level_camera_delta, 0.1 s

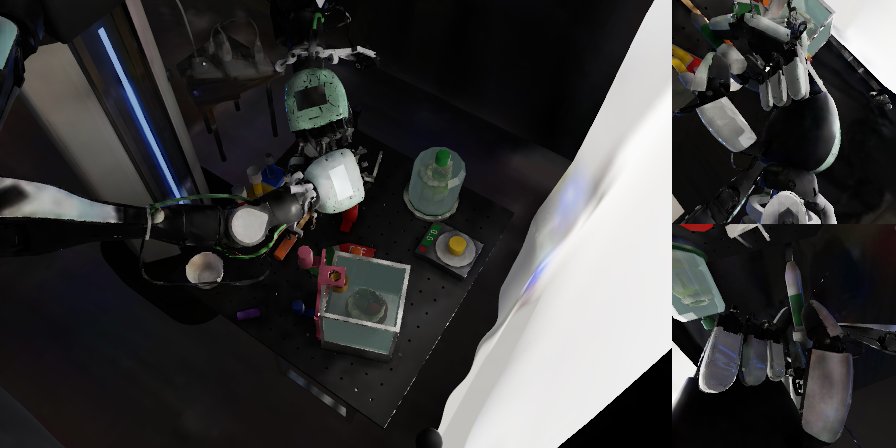R -30 761 569, -18 12 98, -98 -1 -18, 14, tips 43 93 66, 44 52 71, 24 75 5, 38 75 -8, 53 71 -22. L -32 725 570, -26 97 -4, 18 1 -98, 22, tips 22 -96 74, 22 -48 76, 16 -73 12, 32 -74 0, 49 -73 -10. Camera 902, 0 87 50, 100 0 0

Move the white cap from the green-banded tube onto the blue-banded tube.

R500499500500501501486t500500500i500500500 L500480500499500500478t500500500
